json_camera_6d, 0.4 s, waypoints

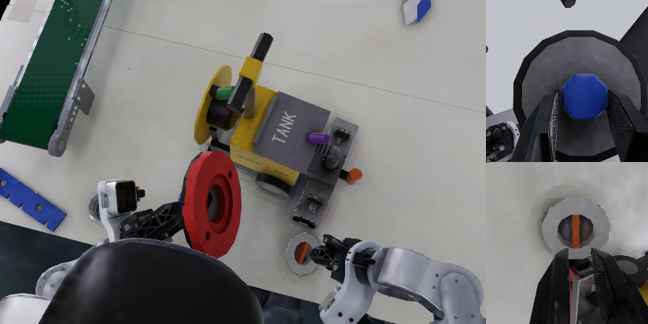R 117 145 688, -46 6 89, -79 -48 -38, 16. L -67 49 549, 76 -55 -36, -40 4 -92, 34. Camera 761, 0 -28 -96
{"right": {"position": [0.117, 0.145, 0.688], "rotation": [-0.402, 0.875, -0.269, -0.792, -0.480, -0.378], "gripper": 0.016}, "left": {"position": [-0.067, 0.049, 0.549], "rotation": [-0.514, -0.836, 0.190, -0.401, 0.039, -0.915], "gripper": 0.034}}

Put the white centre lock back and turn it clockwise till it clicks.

{"right": {"position": [0.106, 0.147, 0.713], "rotation": [-0.385, 0.889, -0.249, -0.793, -0.456, -0.405], "gripper": 0.015}, "left": {"position": [-0.067, 0.049, 0.549], "rotation": [-0.514, -0.836, 0.190, -0.401, 0.039, -0.915], "gripper": 0.020}}
